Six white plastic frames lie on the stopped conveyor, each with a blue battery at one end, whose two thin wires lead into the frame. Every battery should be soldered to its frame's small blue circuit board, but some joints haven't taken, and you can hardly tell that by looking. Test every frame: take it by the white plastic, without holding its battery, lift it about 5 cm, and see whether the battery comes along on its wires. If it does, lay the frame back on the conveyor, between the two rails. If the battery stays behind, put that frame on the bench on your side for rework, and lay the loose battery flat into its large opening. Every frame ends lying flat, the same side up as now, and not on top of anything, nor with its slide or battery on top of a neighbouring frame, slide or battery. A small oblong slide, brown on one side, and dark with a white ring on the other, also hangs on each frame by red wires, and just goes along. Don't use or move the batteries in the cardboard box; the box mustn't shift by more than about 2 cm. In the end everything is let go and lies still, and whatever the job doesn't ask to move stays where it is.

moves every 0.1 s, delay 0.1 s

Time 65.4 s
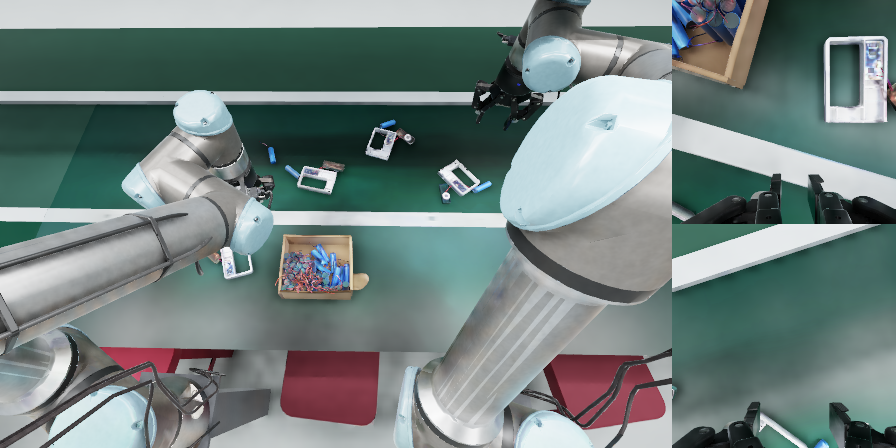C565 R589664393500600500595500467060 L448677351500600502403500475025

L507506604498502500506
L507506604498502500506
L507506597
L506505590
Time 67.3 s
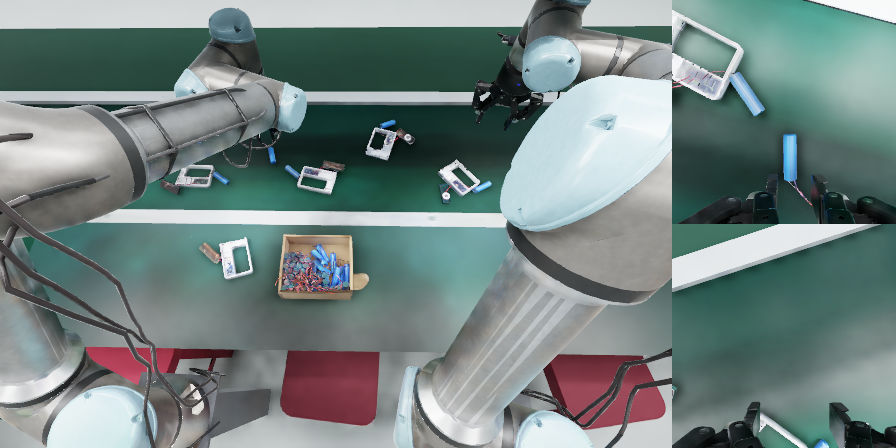C565 R589664393500600500595500467060 L451680394500600500403500477030

L503533491
L503532494
L502527496
L501523498
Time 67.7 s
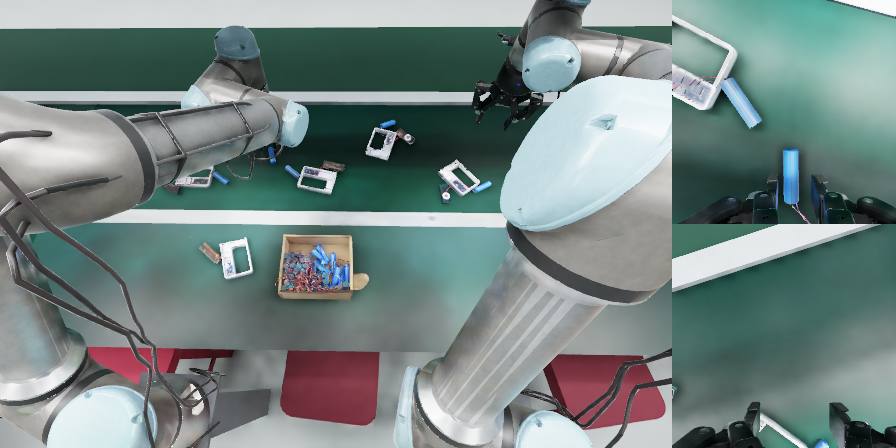C565 R589664393500600500595500467060 L451688392500600499403500477030

L501515499501501500470
L501509500501501500470
L501504500501501500470
hold
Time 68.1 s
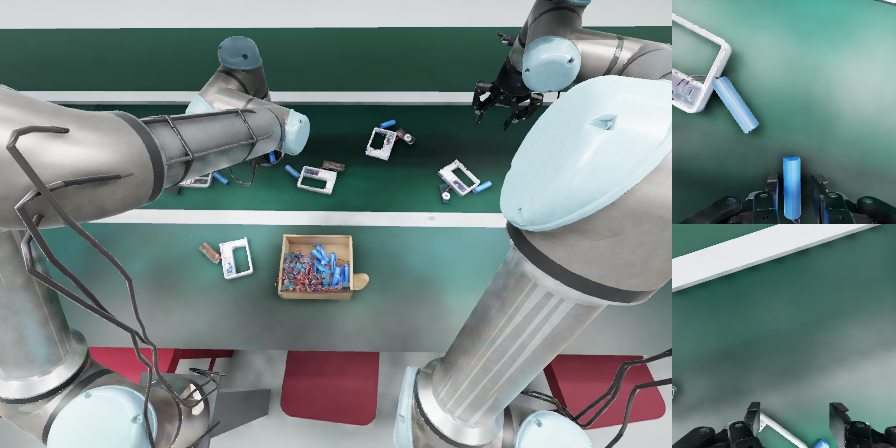C565 R589664393500600500595500467060 L452691392500600500403500477021

L501501500500500500478
L500500500500500500487
L500500500500500500487
L500500500500500500487
L500494500
L500487500
L499471495
L499454489
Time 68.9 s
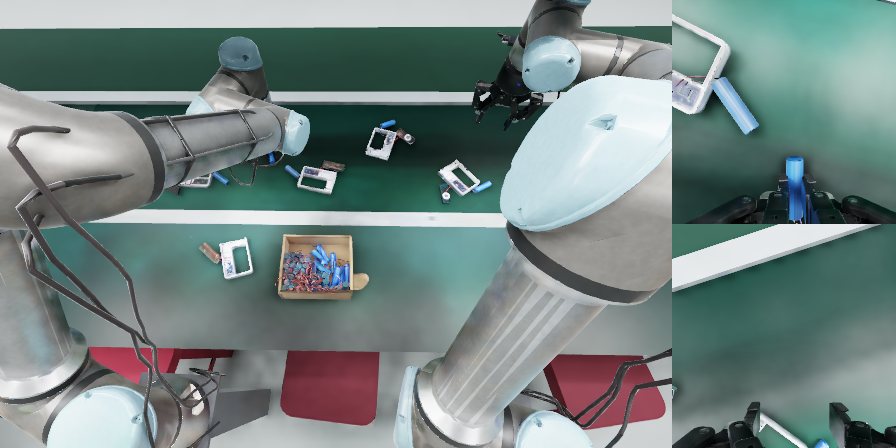C565 R589664393500600500595500467060 L451690392500600500403500478013

L495450468501499500490
L492451448
L488464426
L485476411500498500490
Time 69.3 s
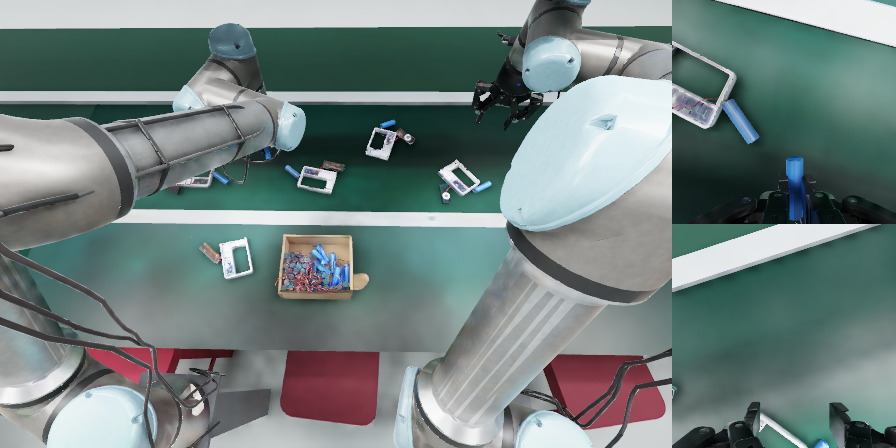C565 R589664393500600500595500467060 L451679384500600500403500477013

L484486402
L483492398
L483496395500498500490
L483498394
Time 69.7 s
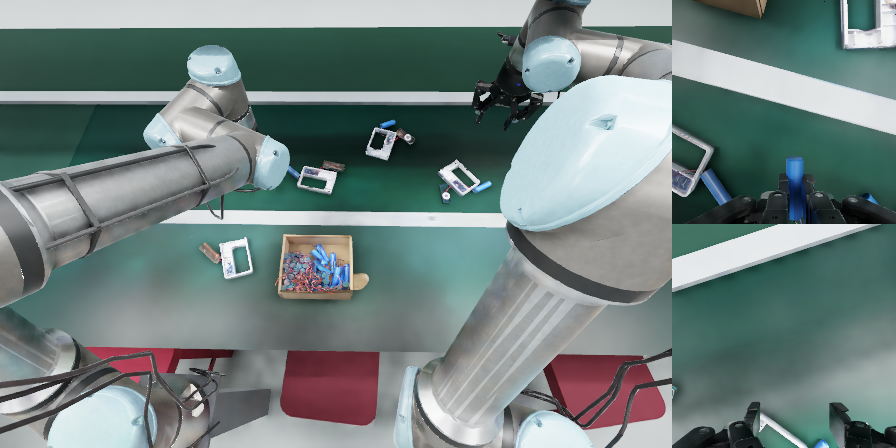C565 R589664393500600500595500467060 L447676360500600500403499476013

L483500393501498500490
L482503393
L483510401501498500490
L484517409
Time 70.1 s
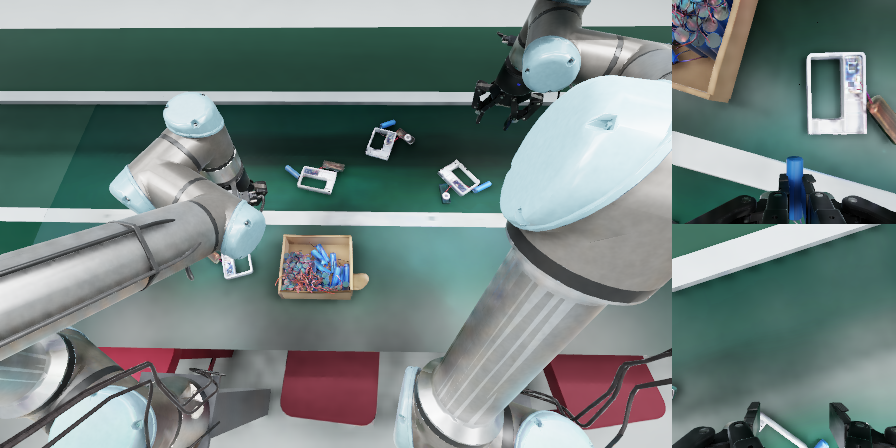C565 R589664393500600500595500467060 L444676337499600500403499475013

L488521433
L492521454
L495518473
L497513486
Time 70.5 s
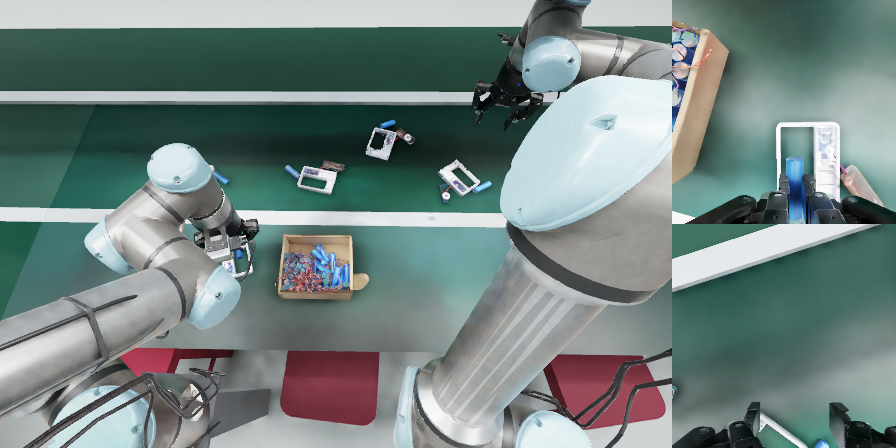C565 R589664393500600500595500467060 L441681318499600500404499474013

L499508493
L499504497
L500502499
hold
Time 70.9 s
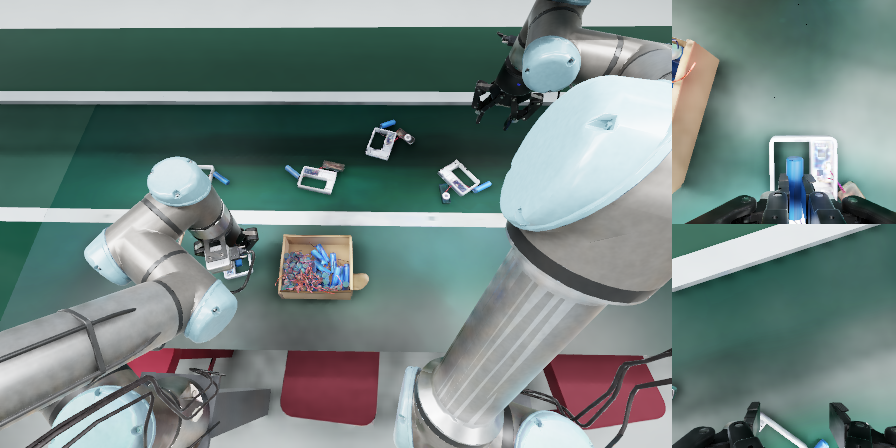C565 R589664393500600500595500467060 L440683317499600500404499473013

hold
hold
hold
L500504500500499499490
L499508499
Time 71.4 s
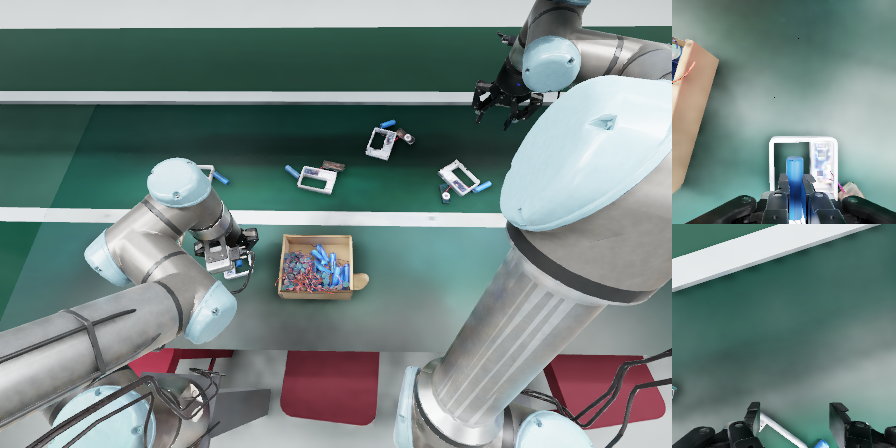C565 R589664393500600500595500467060 L440683317499600500404500473013

L499511499
L499513499
L500511499500499500514
L500508500500499500506
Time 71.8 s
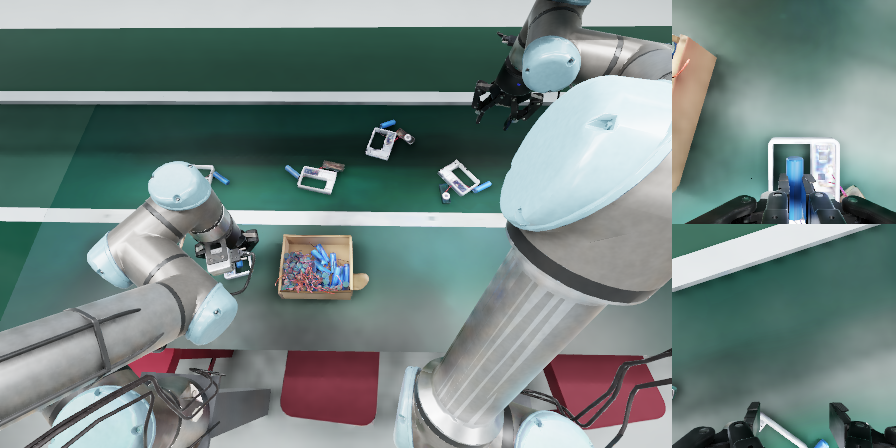C565 R589664393500600500595500467060 L440685317500600500404500473013

L500505500500499500506
L500503500500499500506
hold
hold
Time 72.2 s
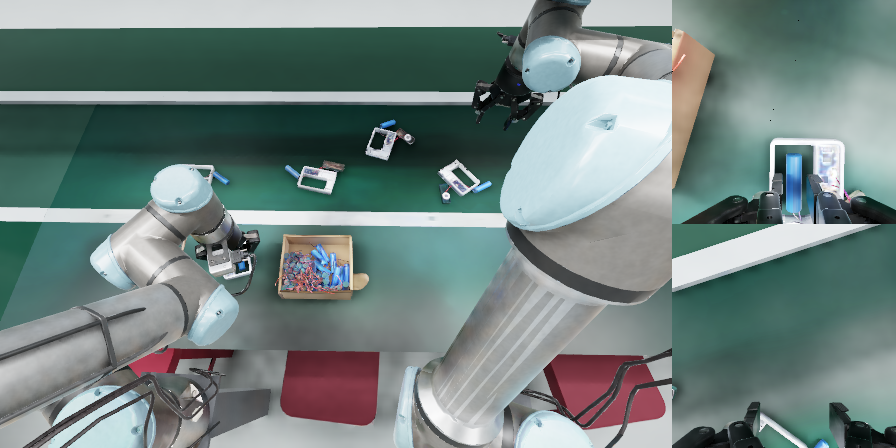C565 R589664393500600500595500467060 L440687317500600501404500472019

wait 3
L500493500
L500486500
L505474507500515500500
L511464514500530500500
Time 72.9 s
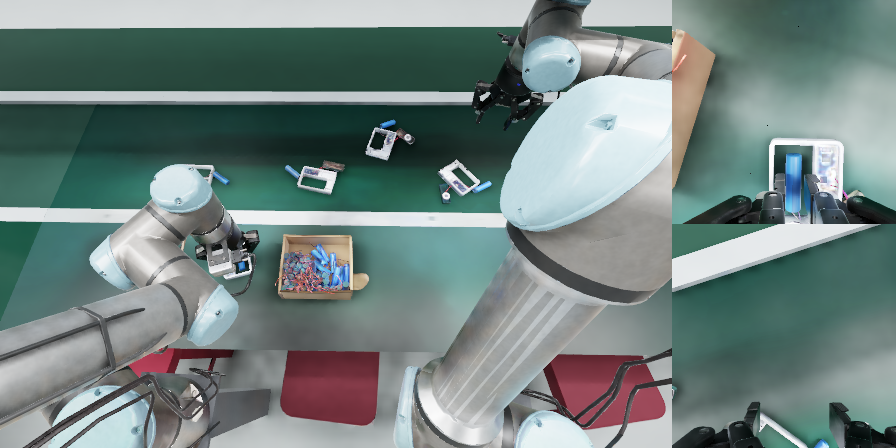C565 R589664393500600500595500467060 L440685317500600501404500472019

L523465529500547500500
L533470543500558500500
L537479548500565500500
L539488550499569501500
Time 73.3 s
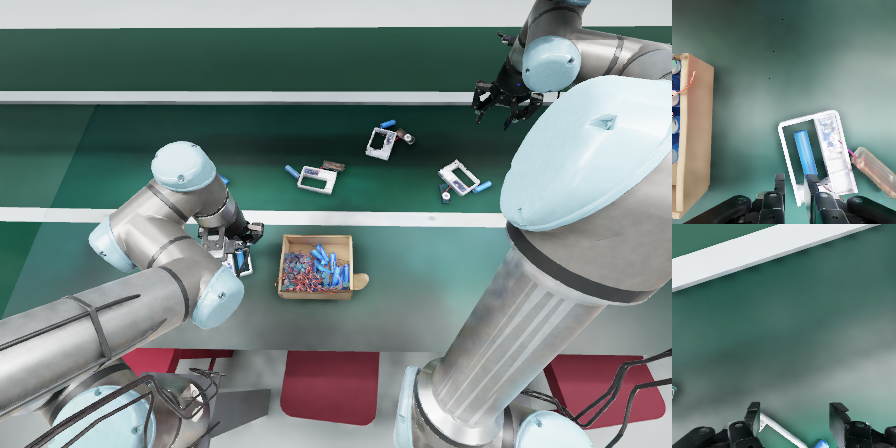C565 R589664393500600500595500467060 L446677324500600501401500511019

L539494549499573501500
L540498548499576501500
L544500549500578501500
L548502551500579500500
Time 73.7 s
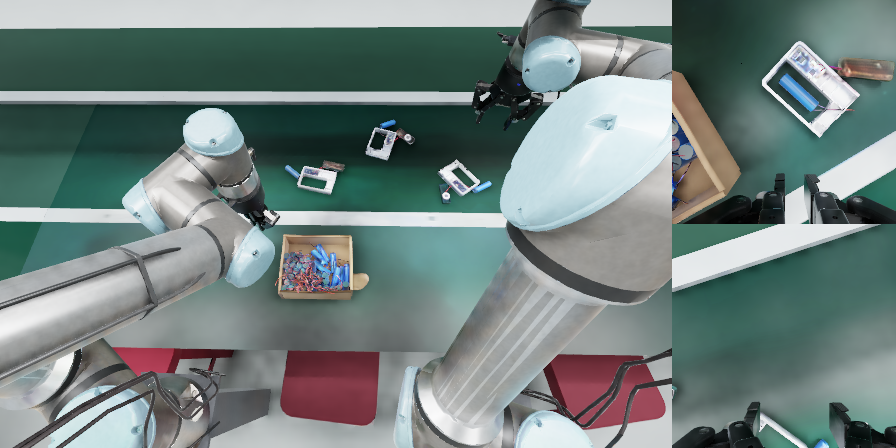C565 R589664393500600500595500467060 L455676336500600500425500566019

L556503556500580500505
L562504560500580500505
L565504561500571500505
L566505560500562500505
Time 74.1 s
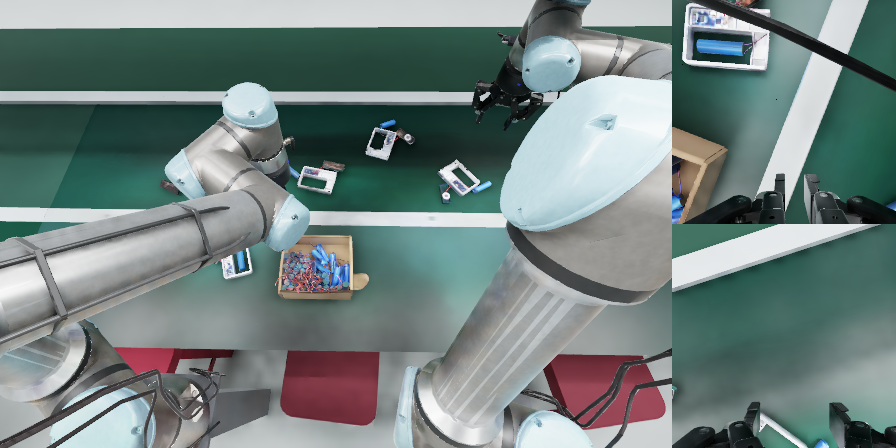C565 R589664393500600500595500467060 L469676350500600501481500598022

L554504548500545500500
L542504537499531501500
L529503524499519501500
L519502515499512501500
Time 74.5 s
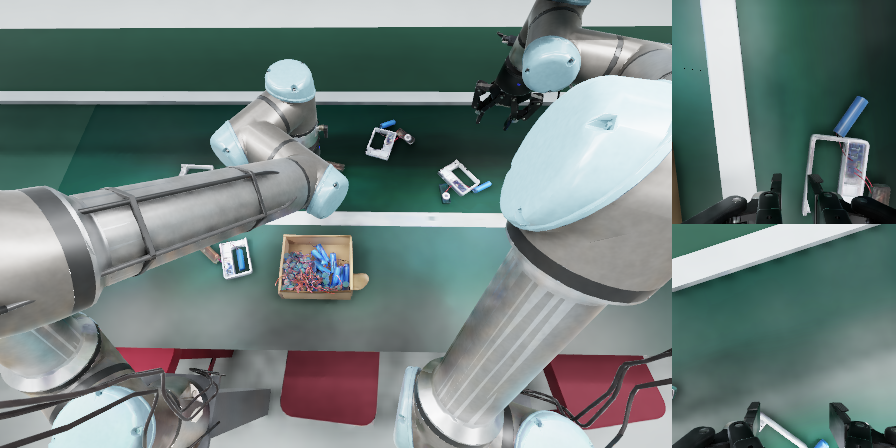C565 R589664393500600500595500467060 L480677360500600501515499599024

L511501509500507500500
L506500505500504500500
L503500502
hold
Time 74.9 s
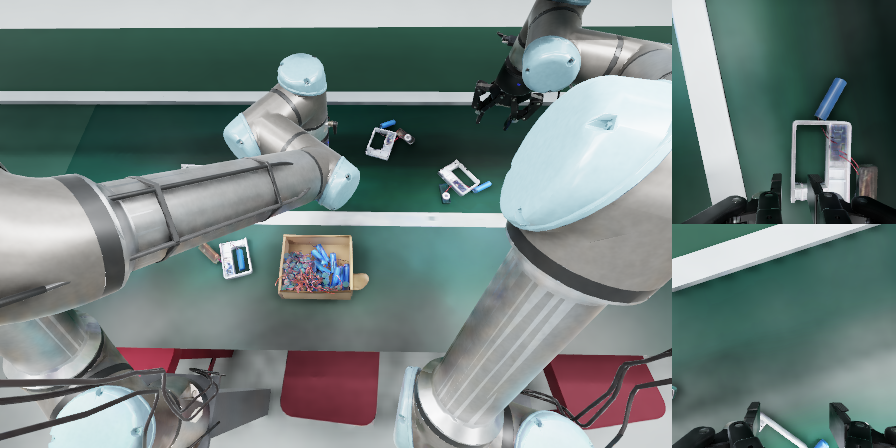C565 R589664393500600500595500467060 L484678363500600500523500597024

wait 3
L497504501
L494508502
L491520503
L489531504500501500500
